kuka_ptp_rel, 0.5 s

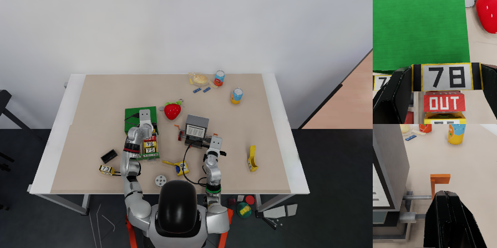R joints -34 -2 -5 -26 15 68 -26, 392 -156 123, 93 -18 -33, -20 -98 0, 0. L joints -81 38 -21 40 -83 69 47, 447 186 140, 65 12 -75, 16 -99 -2, 62. Camera -108 -15 1107, 51 1 -86, 5 -100 2

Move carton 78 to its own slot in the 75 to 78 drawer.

R: GRIP(0.2)
L: PTP_REL {A1 4.47, A2 -0.52, A3 -1.03, A4 -2.46, A5 1.62, A6 -3.49, A7 -1.89}
L: GRIP(58.8)
